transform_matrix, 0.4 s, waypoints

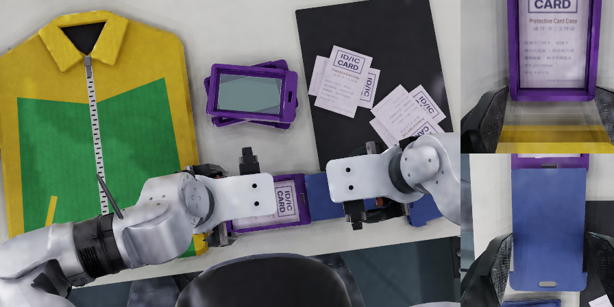R 170 -150 26, -2 42 -90, 100 0 -2, 59. L 172 5 17, 0 -35 -94, -100 0 0, 66. Camera 93 17 987, 15 -2 -99, -14 -99 0
right matrix: 0.008 1.000 -0.024 0.170 0.905 0.003 0.425 -0.150 0.425 -0.025 -0.905 0.026; gripper: 0.059
left matrix: -0.004 -1.000 0.001 0.172 -0.937 0.003 -0.351 0.005 0.351 -0.002 -0.937 0.017; gripper: 0.066

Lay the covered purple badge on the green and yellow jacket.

right matrix: 0.012 1.000 -0.012 0.171 0.913 -0.006 0.409 -0.143 0.409 -0.016 -0.912 0.022; gripper: 0.047
left matrix: 0.004 -1.000 0.002 0.172 -0.938 -0.004 -0.346 0.007 0.346 0.000 -0.938 0.016; gripper: 0.052
